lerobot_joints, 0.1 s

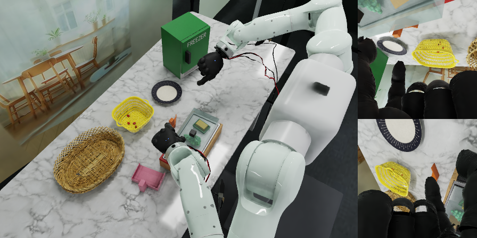R joints -28 -14 3 -103 -72 -32 -21, 404 -223 160, 3 7 -100, -42 -90 -7, 41, tips -4 -117 202, -3 -169 193, -9 -130 105, 7 -131 92, 23 -123 99. L joints 109 -34 -71 -134 39 18 -14, 336 99 184, 0 -63 -78, 100 0 -1, 39, tips -30 119 207, -35 173 192, -21 130 100, -12 126 86, 11 123 92. Camera 24 545 1079, 32 -48 -82, -83 -55 0
{"right_j1.pos": -27.9, "right_j2.pos": -13.5, "right_j3.pos": 2.6, "right_j4.pos": -103.3, "right_j5.pos": -72.5, "right_j6.pos": -31.8, "right_j7.pos": -21.5, "right_grip.pos": 44, "right_thumb_x.pos": -3.5, "right_thumb_y.pos": -117.1, "right_thumb_z.pos": 201.6, "right_index_x.pos": -2.7, "right_index_y.pos": -168.9, "right_index_z.pos": 192.6, "right_middle_x.pos": -9.5, "right_middle_y.pos": -130.2, "right_middle_z.pos": 105.5, "right_ring_x.pos": 6.8, "right_ring_y.pos": -131.2, "right_ring_z.pos": 92.5, "right_little_x.pos": 23.3, "right_little_y.pos": -123.2, "right_little_z.pos": 99.1, "left_j1.pos": 109.1, "left_j2.pos": -34.4, "left_j3.pos": -71.1, "left_j4.pos": -133.8, "left_j5.pos": 38.9, "left_j6.pos": 18.5, "left_j7.pos": -13.8, "left_grip.pos": 41, "left_thumb_x.pos": -30.3, "left_thumb_y.pos": 119.5, "left_thumb_z.pos": 207.4, "left_index_x.pos": -35.2, "left_index_y.pos": 173.4, "left_index_z.pos": 192.0, "left_middle_x.pos": -20.7, "left_middle_y.pos": 129.5, "left_middle_z.pos": 99.8, "left_ring_x.pos": -11.7, "left_ring_y.pos": 125.7, "left_ring_z.pos": 85.6, "left_little_x.pos": 10.8, "left_little_y.pos": 122.6, "left_little_z.pos": 92.0}

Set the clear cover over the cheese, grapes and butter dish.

{"right_j1.pos": -27.9, "right_j2.pos": -13.5, "right_j3.pos": 2.6, "right_j4.pos": -103.3, "right_j5.pos": -72.5, "right_j6.pos": -31.8, "right_j7.pos": -21.5, "right_grip.pos": 48, "right_thumb_x.pos": -2.9, "right_thumb_y.pos": -117.3, "right_thumb_z.pos": 201.5, "right_index_x.pos": -2.4, "right_index_y.pos": -168.3, "right_index_z.pos": 192.4, "right_middle_x.pos": -9.5, "right_middle_y.pos": -130.3, "right_middle_z.pos": 105.4, "right_ring_x.pos": 6.8, "right_ring_y.pos": -131.2, "right_ring_z.pos": 92.5, "right_little_x.pos": 23.3, "right_little_y.pos": -123.2, "right_little_z.pos": 99.1, "left_j1.pos": 111.5, "left_j2.pos": -31.4, "left_j3.pos": -76.0, "left_j4.pos": -132.1, "left_j5.pos": 35.1, "left_j6.pos": 14.8, "left_j7.pos": -12.3, "left_grip.pos": 45, "left_thumb_x.pos": -30.2, "left_thumb_y.pos": 119.6, "left_thumb_z.pos": 207.4, "left_index_x.pos": -35.2, "left_index_y.pos": 173.4, "left_index_z.pos": 192.0, "left_middle_x.pos": -20.7, "left_middle_y.pos": 129.5, "left_middle_z.pos": 99.8, "left_ring_x.pos": -11.7, "left_ring_y.pos": 125.7, "left_ring_z.pos": 85.6, "left_little_x.pos": 10.7, "left_little_y.pos": 122.6, "left_little_z.pos": 91.9}
